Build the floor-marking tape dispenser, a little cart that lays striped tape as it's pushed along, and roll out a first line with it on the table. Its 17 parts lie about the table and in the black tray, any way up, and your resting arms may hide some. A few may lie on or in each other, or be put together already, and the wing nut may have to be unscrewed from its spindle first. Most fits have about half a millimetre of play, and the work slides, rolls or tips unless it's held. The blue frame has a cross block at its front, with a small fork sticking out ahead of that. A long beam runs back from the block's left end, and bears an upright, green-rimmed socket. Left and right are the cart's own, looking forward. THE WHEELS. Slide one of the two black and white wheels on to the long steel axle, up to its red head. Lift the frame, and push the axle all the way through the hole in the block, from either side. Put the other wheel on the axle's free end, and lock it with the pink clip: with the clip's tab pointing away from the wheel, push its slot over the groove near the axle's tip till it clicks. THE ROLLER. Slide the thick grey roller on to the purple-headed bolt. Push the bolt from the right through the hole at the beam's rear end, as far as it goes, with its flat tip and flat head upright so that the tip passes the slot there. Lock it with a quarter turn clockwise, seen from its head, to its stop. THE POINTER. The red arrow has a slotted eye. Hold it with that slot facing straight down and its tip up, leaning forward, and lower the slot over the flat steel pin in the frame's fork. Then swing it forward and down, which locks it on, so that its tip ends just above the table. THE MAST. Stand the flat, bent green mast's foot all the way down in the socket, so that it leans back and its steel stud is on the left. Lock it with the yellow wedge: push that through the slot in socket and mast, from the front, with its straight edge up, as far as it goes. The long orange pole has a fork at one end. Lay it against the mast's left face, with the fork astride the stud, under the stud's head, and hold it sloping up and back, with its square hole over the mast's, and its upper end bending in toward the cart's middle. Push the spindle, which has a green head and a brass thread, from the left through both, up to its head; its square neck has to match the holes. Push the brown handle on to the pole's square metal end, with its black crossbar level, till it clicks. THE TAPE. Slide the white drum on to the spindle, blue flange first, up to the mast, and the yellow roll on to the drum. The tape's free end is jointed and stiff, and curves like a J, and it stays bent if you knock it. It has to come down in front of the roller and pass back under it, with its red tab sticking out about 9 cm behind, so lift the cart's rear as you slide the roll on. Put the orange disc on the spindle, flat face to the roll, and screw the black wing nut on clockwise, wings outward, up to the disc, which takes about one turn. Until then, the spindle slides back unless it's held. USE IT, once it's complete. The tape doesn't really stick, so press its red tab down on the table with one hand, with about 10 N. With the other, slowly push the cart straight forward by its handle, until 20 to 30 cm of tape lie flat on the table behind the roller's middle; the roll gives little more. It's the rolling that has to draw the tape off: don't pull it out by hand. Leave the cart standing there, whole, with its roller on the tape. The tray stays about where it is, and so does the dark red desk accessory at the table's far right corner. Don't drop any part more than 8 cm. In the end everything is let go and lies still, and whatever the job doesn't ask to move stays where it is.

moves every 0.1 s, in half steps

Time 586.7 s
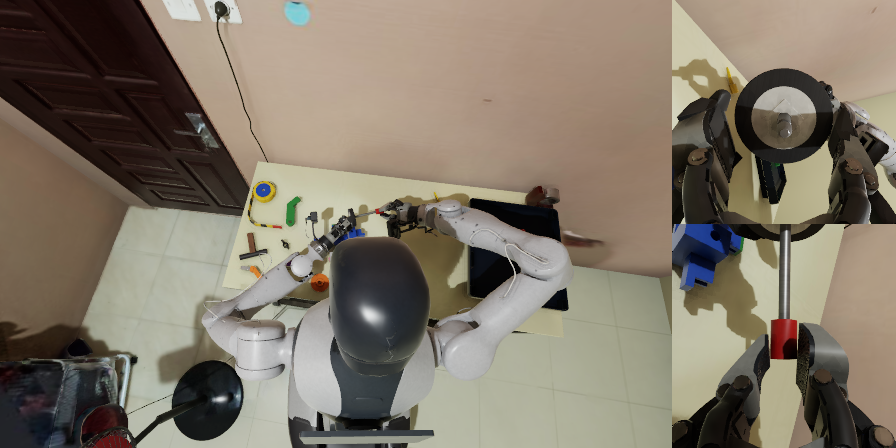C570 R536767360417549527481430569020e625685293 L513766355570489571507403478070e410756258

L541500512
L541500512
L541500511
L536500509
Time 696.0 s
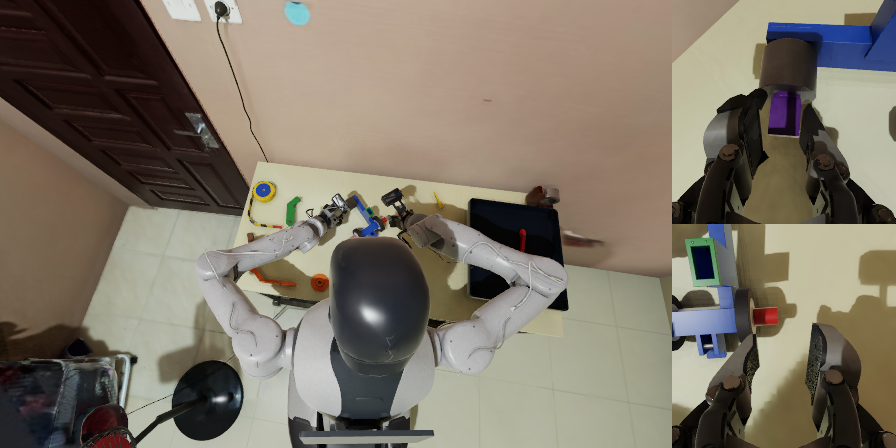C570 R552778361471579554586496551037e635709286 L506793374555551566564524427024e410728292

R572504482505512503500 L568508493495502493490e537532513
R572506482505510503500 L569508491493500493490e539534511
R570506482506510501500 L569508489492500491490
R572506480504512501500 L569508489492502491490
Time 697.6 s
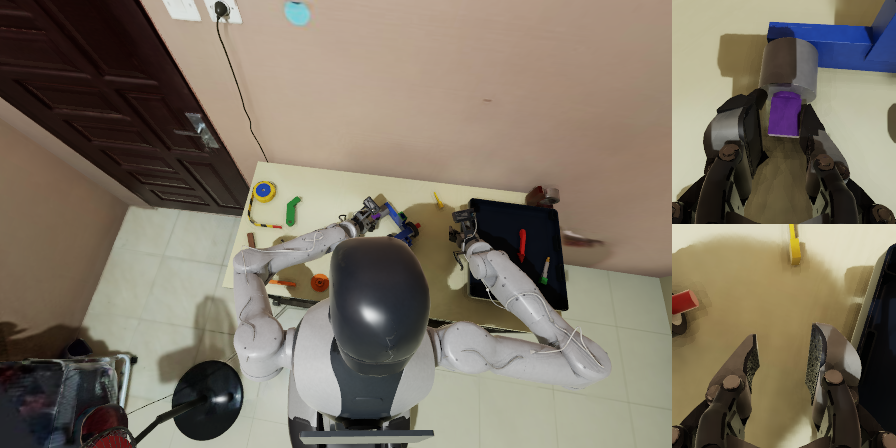C570 R611780351490566574598494519037e647710236 L539800369562552559566506425024e431741298

R572506484504512501500 L506496499
R572506484504512501500 L506496499
R572504484506512501500 L504496501
R572504484507512503500e490508461 L502496502
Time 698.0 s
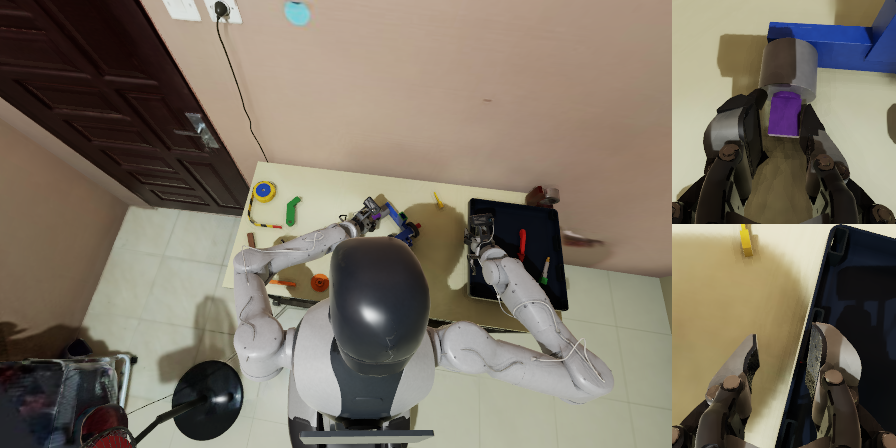C570 R626781349496563578599494511037e645710229 L539800369562552558566505425024e432741298

R572506482505512503500e491510463
R573500488507512503500
R571500488508512500500
R571502486506512501500
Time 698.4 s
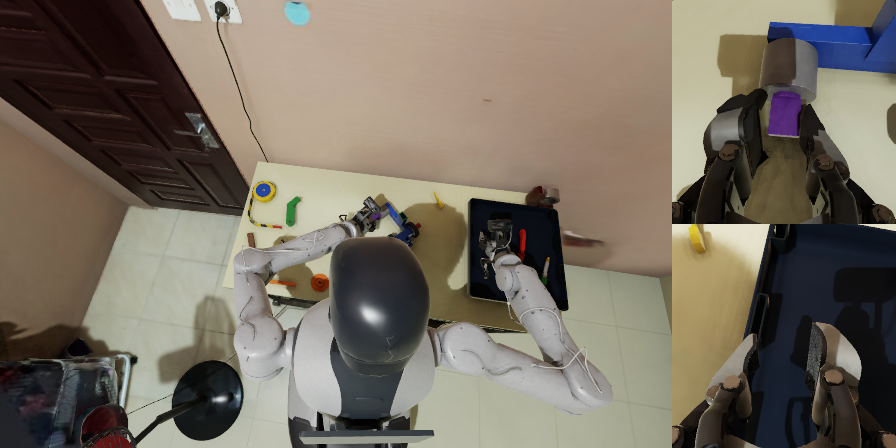C570 R639782346501560580600494503037e644711224 L539800369562552558566505425024e432741298

R571502486507512503500
R571500488507512503500
R571502486506512501500
R571502488506512501500
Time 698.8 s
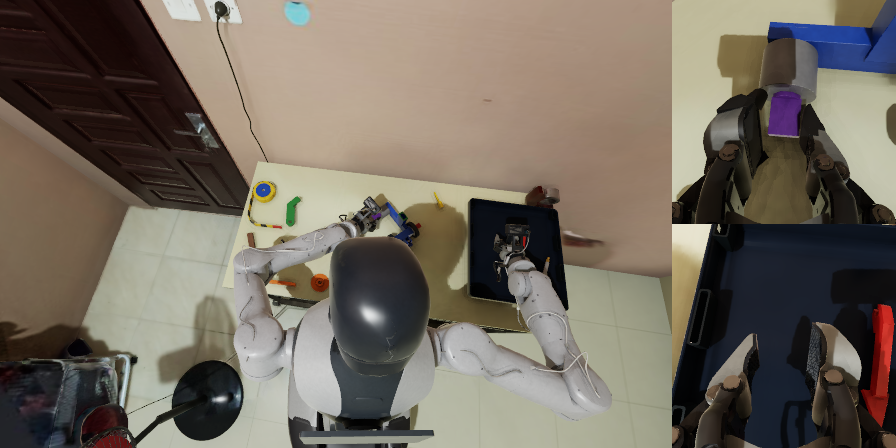C570 R656782343509556582600495493037e643711221 L539800369563552558566505425024e432741298

R571502488507512503500
R569502489507512503500
R563502490507510503500
R553500492506508501500
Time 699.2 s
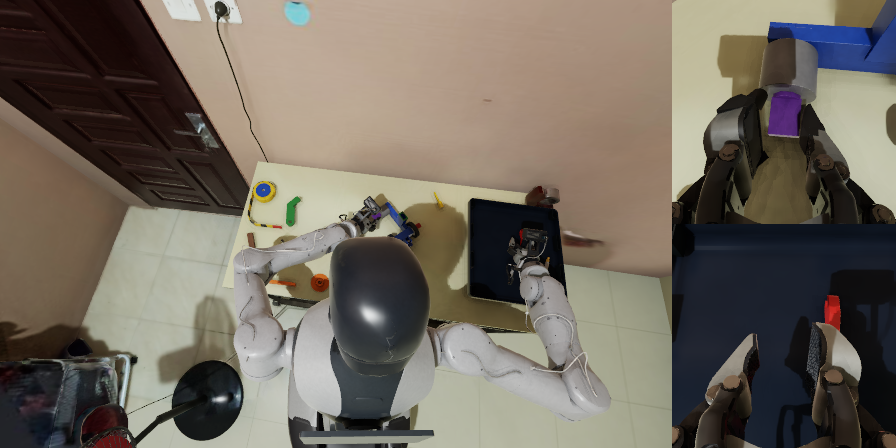C570 R668783341514553584599497485037e642712220 L539799369563552558566505425024e432741298

R544500494504506501500e498514498
R520500498e498512498
R516498499504504501500
R516498501
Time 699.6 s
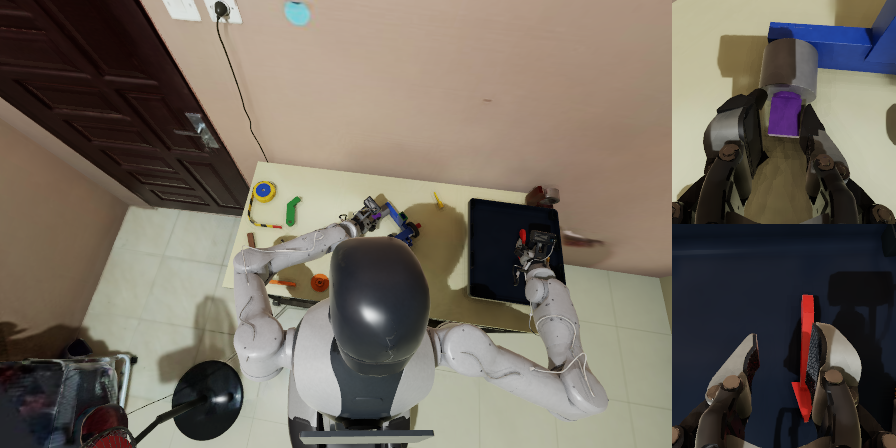C570 R676783339517551584598497481037e642714220 L539799369563552558566505425024e432741298

R518500499502504502500
R513498502
R507498503
R507496503502500502500
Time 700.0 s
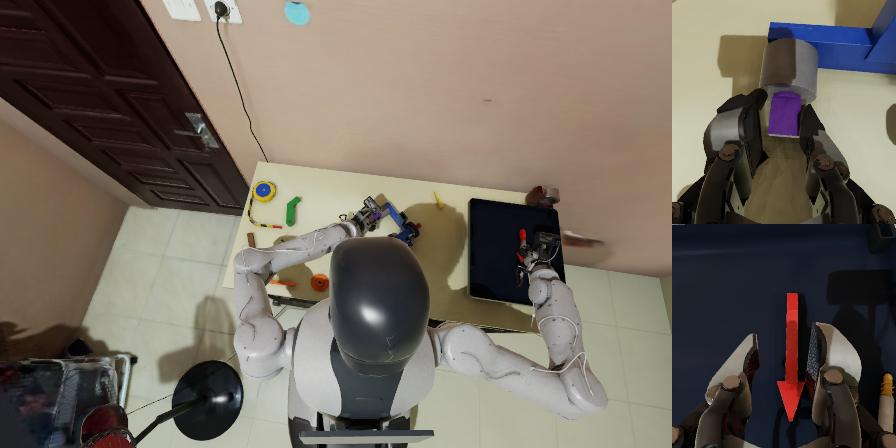C570 R679784339519551584598498479037e642714220 L539799369563552558566505425024e432741298

R507498503
R505498503502500502500
R505498503
R501496504502500500500
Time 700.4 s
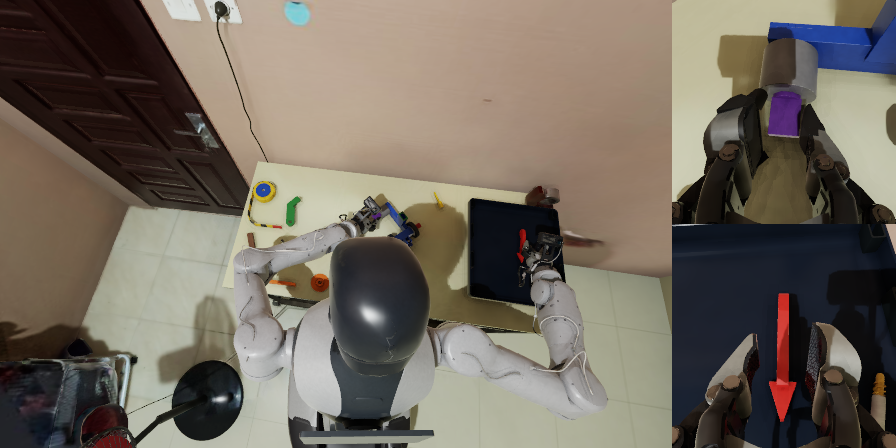C570 R682784338520550584598498478037e642714221 L539799369563552558566505425024e432741298

R497496505
R493498505
R493498505
R493498505
R493496505
R493496505
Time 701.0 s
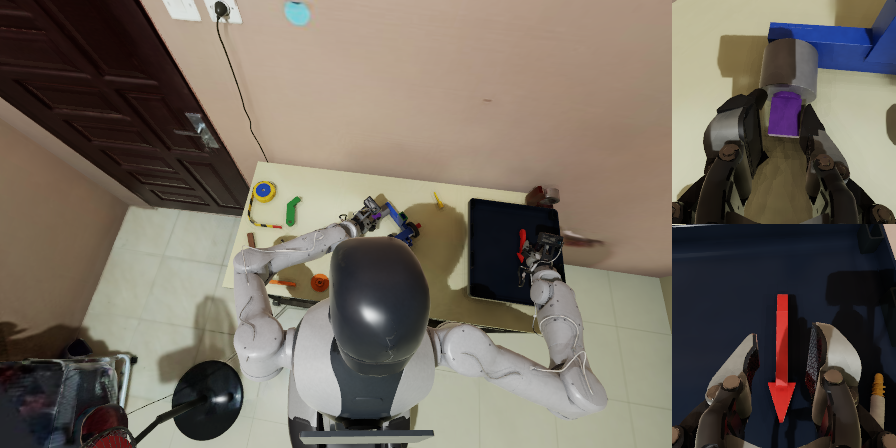C570 R682784338520550584597498478037e643714221 L539799369563552558566505425024e432741298

R494498503
R496498503
R496498503
R496498503
R496498503
R496498503
R496498503
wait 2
R501520514
R503538524
R502538520
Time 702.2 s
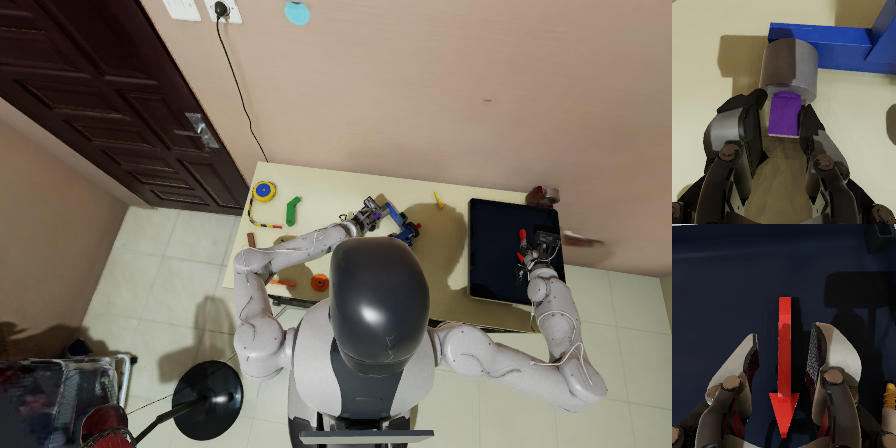C570 R681788341520549585598498478037e644714225 L539799369563552558566505425024e432741298

R503530516
R503526516
R503526514
R502516510
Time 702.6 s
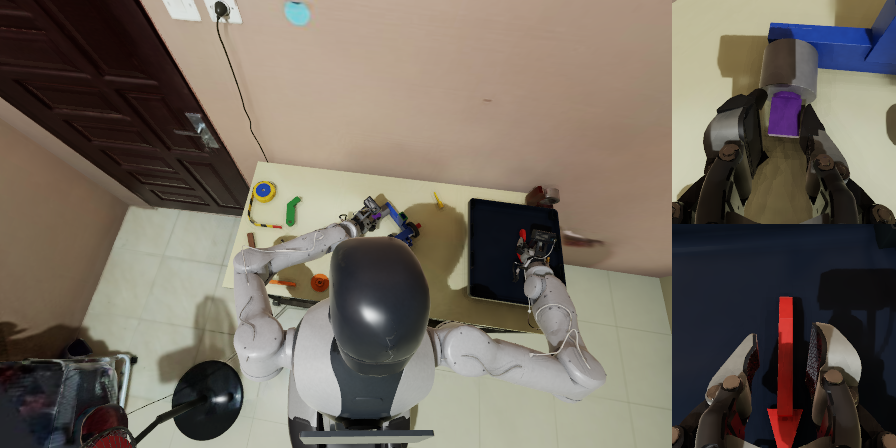C570 R682792344520549585598498478037e645714231 L539799369563552558566505425024e432741298

R501514506
R501512506
R501512506
R503510506
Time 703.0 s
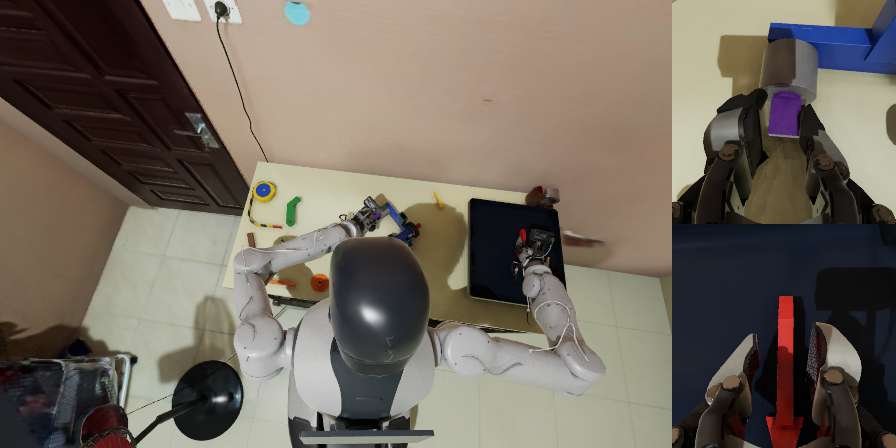C570 R682795345520549585598498478037e646714234 L539799369563552558566505425024e432741298

R501510506
R501512506
R501510504
R500506502500500502463
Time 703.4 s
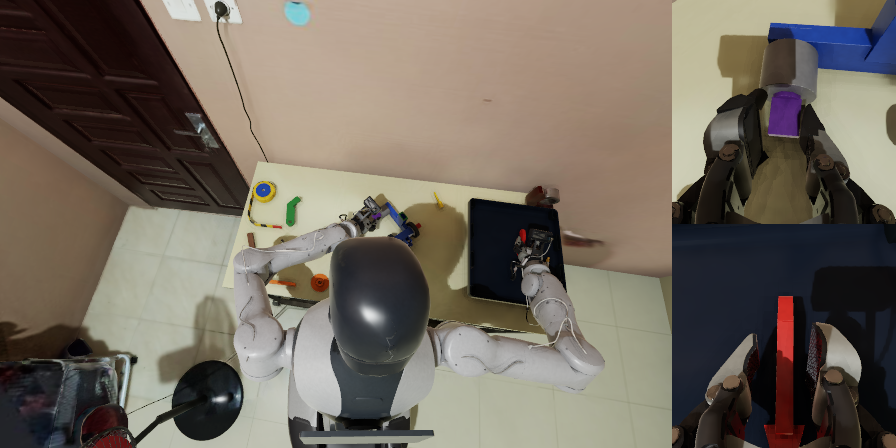C570 R682796346520549585598499478031e646714237 L539799369563552558566505425024e432741298

R500502500500500502463
R502500500500500500476
R500500500500500500489
R500500500500500500489
R500500500500500500489
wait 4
R500470500 L500500500500500500514
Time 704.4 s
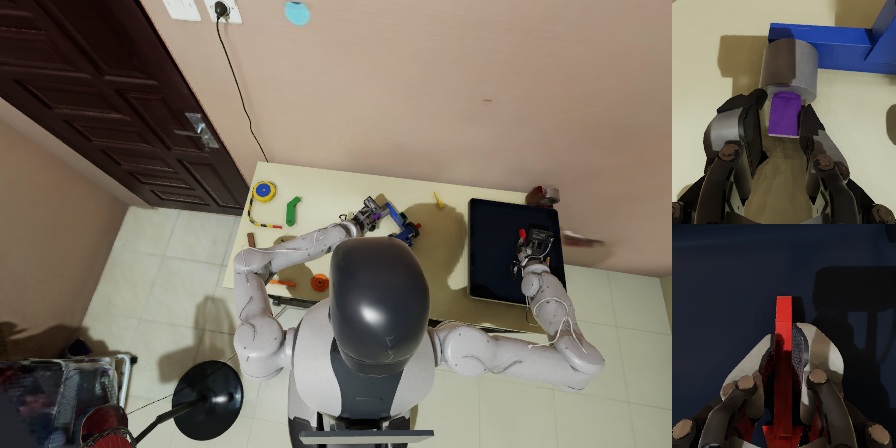C570 R682796346519550585598499479012e646714236 L539799369563552558566505425024e432741298

R500440502
R505444503
R503444504
R498436502498500500490 L500504498
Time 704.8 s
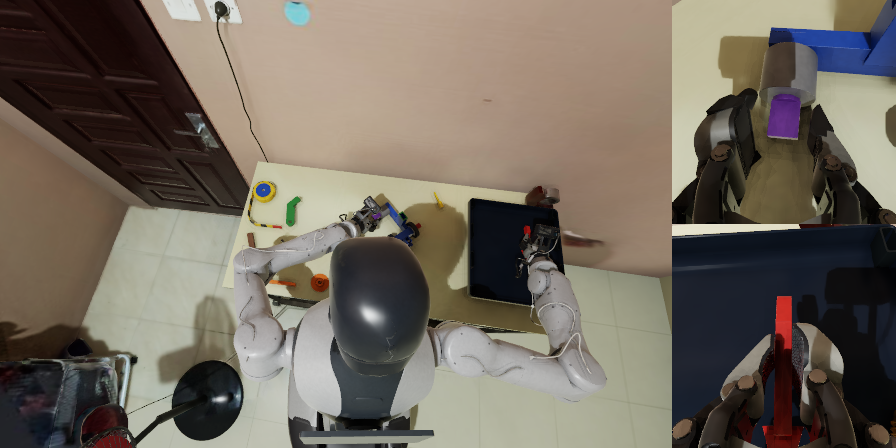C570 R682785347519550584598499479012e645714230 L539799369563551559566505425036e432741298

R499444504
R485458519496498499490 L497502496
R468466535489496498490 L495502497
R470470534493496497490 L496502499
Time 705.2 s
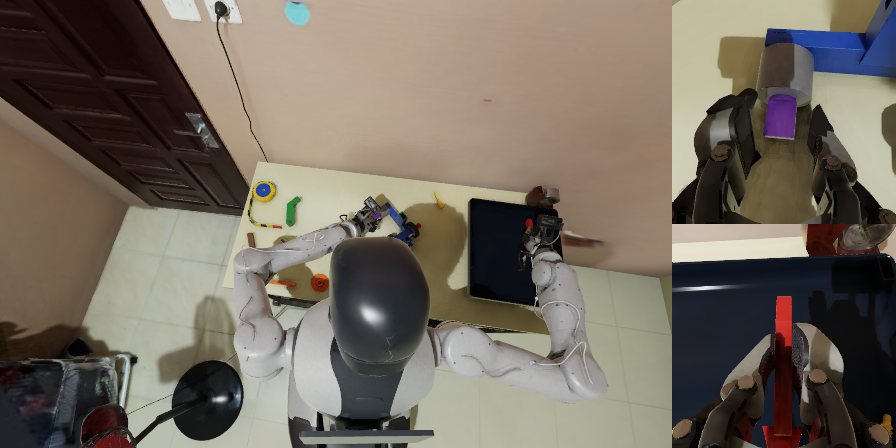C570 R678777351518553583598497480012e645714229 L540799369563551558566505425036e431741298

R468476535493494497490 L477488486
R463476540489494498490 L462474471
R451466554489490498490 L454466464
R450464556487490498490 L456466464
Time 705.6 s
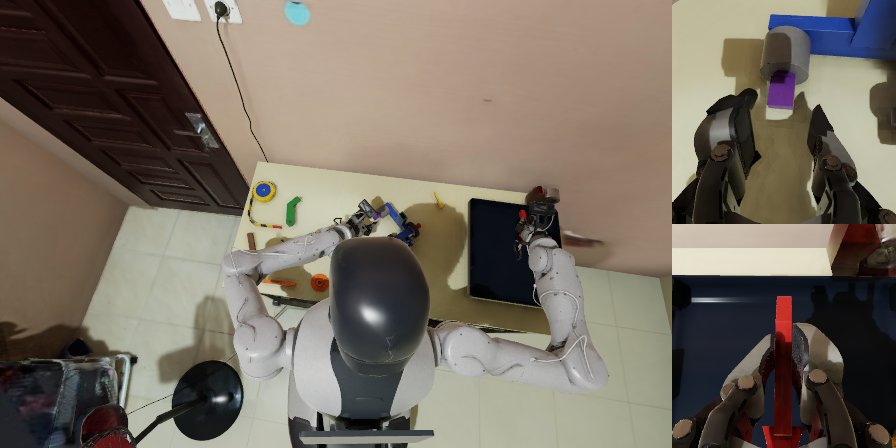C570 R671772359516560578599494485012e646713235 L533794363563552558566505425036e424739295

R451466552487492498490 L472480479
R447466551487490496490 L487492496
R441472544485488497490 L496498503
R437472541485488497490 L496500503
